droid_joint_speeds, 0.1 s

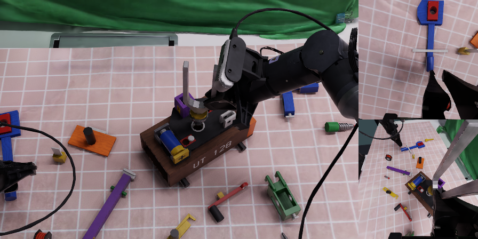R joints 13 118 -103 45 65 -82, 431 -32 174, 10 70 -71, 99 -14 1, 14. L joints 7 89 -49 0 39 -11, 311 342 67, 26 6 -96, 27 -96 2, 22. Camera -1 14 861, 49 1 -87, 3 -100 0

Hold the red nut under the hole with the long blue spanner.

[0.00, 0.00, 0.00, 0.00, 0.00, 0.00, 1.00, 0.00, 0.00, -0.01, -0.01, 0.00, 0.01, 0.79]
